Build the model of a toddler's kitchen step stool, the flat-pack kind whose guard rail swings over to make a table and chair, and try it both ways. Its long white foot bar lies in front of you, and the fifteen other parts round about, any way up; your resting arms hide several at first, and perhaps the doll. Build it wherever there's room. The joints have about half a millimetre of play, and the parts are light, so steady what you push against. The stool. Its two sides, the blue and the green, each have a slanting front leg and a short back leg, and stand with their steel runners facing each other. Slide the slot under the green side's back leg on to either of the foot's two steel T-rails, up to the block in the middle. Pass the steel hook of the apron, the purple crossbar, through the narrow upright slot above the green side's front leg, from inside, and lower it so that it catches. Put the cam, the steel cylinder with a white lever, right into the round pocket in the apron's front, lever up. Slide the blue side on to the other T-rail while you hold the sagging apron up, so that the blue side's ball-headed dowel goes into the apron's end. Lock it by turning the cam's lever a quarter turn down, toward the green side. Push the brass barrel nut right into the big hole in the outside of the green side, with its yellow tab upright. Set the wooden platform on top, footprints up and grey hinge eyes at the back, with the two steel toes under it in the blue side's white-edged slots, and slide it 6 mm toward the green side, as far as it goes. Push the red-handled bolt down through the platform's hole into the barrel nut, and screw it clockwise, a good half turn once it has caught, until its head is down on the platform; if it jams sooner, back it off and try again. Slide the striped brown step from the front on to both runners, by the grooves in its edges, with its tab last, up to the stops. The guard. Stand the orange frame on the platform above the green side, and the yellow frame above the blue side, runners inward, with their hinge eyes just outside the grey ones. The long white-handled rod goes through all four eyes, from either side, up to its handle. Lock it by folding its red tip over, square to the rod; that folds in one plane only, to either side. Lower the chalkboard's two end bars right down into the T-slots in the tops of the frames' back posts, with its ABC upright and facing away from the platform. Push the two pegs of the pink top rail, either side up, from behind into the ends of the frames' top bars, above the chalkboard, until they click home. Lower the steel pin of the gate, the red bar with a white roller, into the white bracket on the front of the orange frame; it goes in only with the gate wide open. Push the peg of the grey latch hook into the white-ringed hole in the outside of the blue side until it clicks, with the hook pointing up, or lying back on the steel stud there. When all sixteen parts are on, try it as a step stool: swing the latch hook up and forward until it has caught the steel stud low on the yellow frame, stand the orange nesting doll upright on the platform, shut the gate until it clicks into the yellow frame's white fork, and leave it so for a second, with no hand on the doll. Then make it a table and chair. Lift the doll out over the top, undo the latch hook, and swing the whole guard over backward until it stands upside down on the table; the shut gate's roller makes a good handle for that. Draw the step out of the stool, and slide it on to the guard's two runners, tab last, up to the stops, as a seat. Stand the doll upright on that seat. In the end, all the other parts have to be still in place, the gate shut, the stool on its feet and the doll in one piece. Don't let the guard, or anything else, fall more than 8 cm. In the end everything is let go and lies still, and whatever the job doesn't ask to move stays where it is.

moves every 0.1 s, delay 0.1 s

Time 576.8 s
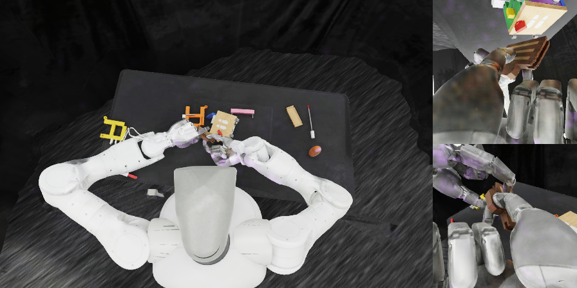C572 R486763343420478556558447562009e596742277 L482764349547581536559441556023e380704286

L502501500500500500494
L502501500
L501500500500500500485
L500499500500500500487
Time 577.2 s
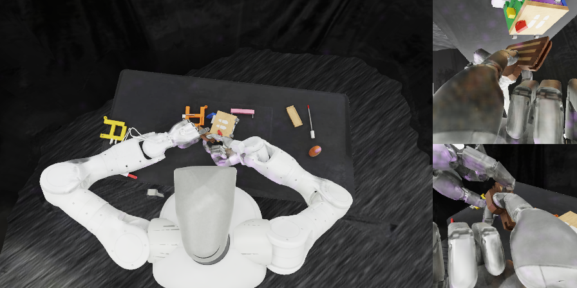C572 R486763343420478556558447562009e596742277 L483764348547581536559441556012e380704287

L500500500500500500493
L500500500500500500493
L500500500500500500493
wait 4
R500500500500499499514
R500500500500499499510
R500500500501500500505
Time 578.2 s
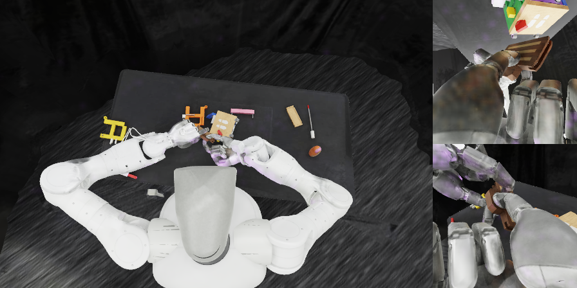C572 R486763343420479556557447562012e596741277 L483764348547581536559441556010e380704287

hold
hold
hold
R502498498500500500519
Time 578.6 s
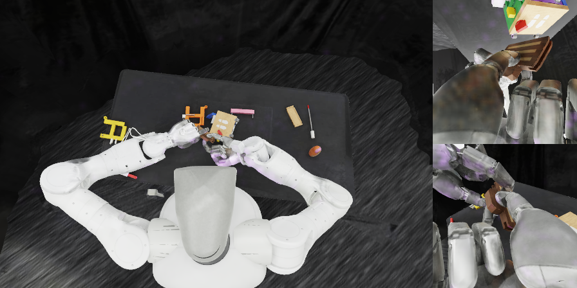C572 R486763343420479556558446562015e596741277 L483764348547581536559441556010e380704287

R503496496500500500519
R502498498500500500510
hold
hold
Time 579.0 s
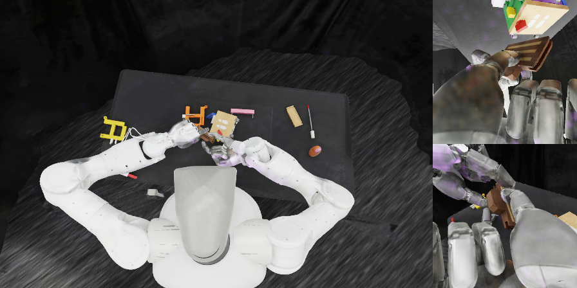C572 R487762342420479556557446562032e597741276 L483764348547581536559441556010e380704287

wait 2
R502499498
R505498497
R506497497
R506497496
R505497496
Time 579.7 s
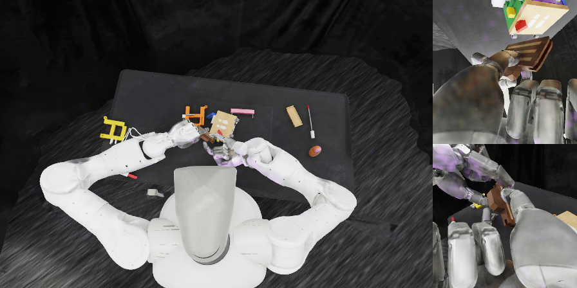C572 R489761341420479556557446562032e599740275 L483764348547581536559441556010e380704287

R505497497
R505498497
R503499498
R503498498
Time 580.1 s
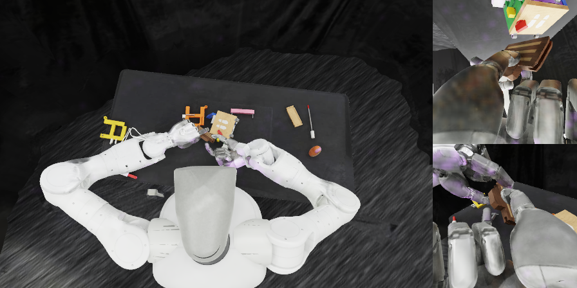C572 R491760340420479556557446562032e601738273 L483764348547581536559441556010e380704287

R503498498e504492501
R503498498e504492501
R503498499
R503499499
